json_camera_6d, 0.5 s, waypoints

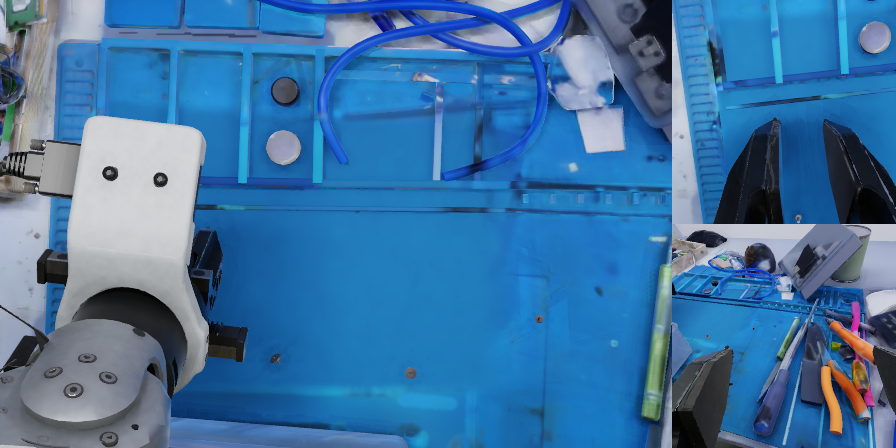R 215 195 357, -24 -92 30, 97 -24 3, 80. L -82 7 467, 4 -41 91, 99 12 1, 23. Camera 497, -2 -1 -100
{"right": {"position": [0.215, 0.195, 0.357], "rotation": [-0.045, -0.298, -0.954, 0.971, -0.238, 0.029], "gripper": 0.080}, "left": {"position": [-0.082, 0.007, 0.467], "rotation": [0.115, -0.904, -0.412, 0.993, 0.120, 0.013], "gripper": 0.023}}

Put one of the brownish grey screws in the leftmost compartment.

{"right": {"position": [0.215, 0.195, 0.357], "rotation": [-0.045, -0.298, -0.954, 0.971, -0.239, 0.028], "gripper": 0.080}, "left": {"position": [-0.097, 0.028, 0.469], "rotation": [0.110, -0.925, -0.364, 0.992, 0.127, -0.022], "gripper": 0.024}}
